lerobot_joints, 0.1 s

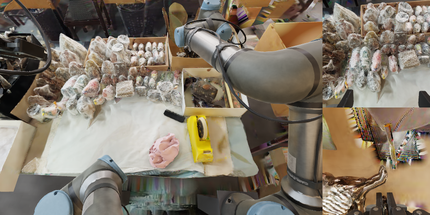R joints -70 -136 -67 -66 97 19, 760 -141 52, 0 10 -100, 1 -100 -10, 10. L joints -46 -55 -109 -85 72 42, 379 369 434, 49 0 -87, -2 -100 -1, 88. Camera 81 -4 750, 45 3 -89, 5 -100 -2
{"right_j1.pos": -70.2, "right_j2.pos": -136.1, "right_j3.pos": -67.2, "right_j4.pos": -66.0, "right_j5.pos": 96.7, "right_j6.pos": 19.1, "right_grip.pos": 12, "left_j1.pos": -45.8, "left_j2.pos": -54.9, "left_j3.pos": -108.9, "left_j4.pos": -84.8, "left_j5.pos": 72.1, "left_j6.pos": 41.7, "left_grip.pos": 100}

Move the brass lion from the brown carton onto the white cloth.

{"right_j1.pos": -69.6, "right_j2.pos": -132.2, "right_j3.pos": -64.5, "right_j4.pos": -72.6, "right_j5.pos": 96.7, "right_j6.pos": 19.7, "right_grip.pos": 0, "left_j1.pos": -45.8, "left_j2.pos": -54.9, "left_j3.pos": -108.9, "left_j4.pos": -84.8, "left_j5.pos": 72.1, "left_j6.pos": 41.7, "left_grip.pos": 100}
